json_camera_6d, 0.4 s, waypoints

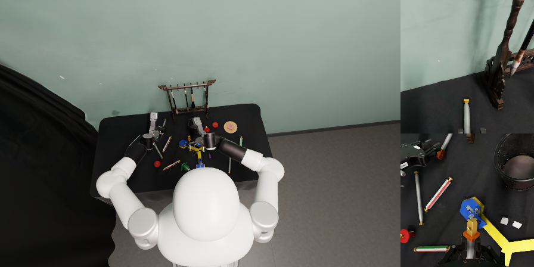R -69 57 1250, -47 6 88, 87 -11 48, 12. L -276 -53 1380, 16 -41 90, 98 15 -11, 27. Camera 1267, -2 -44 -90
{"right": {"position": [-0.069, 0.057, 1.250], "rotation": [-0.126, -0.992, -0.001, 0.871, -0.111, 0.478], "gripper": 0.012}, "left": {"position": [-0.276, -0.053, 1.380], "rotation": [0.086, -0.900, -0.427, 0.983, 0.148, -0.113], "gripper": 0.027}}

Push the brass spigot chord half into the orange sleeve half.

{"right": {"position": [-0.069, 0.057, 1.250], "rotation": [-0.125, -0.992, -0.002, 0.871, -0.111, 0.479], "gripper": 0.000}, "left": {"position": [-0.273, -0.074, 1.435], "rotation": [0.100, -0.901, -0.423, 0.984, 0.153, -0.093], "gripper": 0.028}}
